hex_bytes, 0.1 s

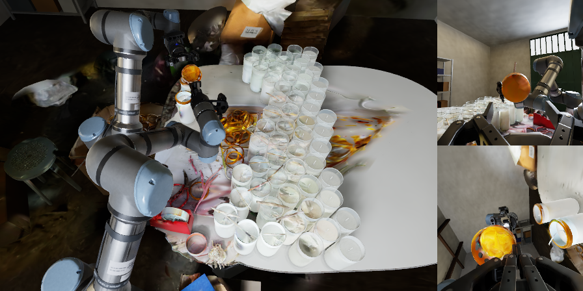R -109 746 822, -31 15 94, -12 97 -19, 3. L -144 734 943, 33 -24 -91, -94 0 -34, 88. Camera 1040, 0 82 57, 100 0 0

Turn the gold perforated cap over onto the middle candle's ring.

807800802800800800FFF800800800800800800014
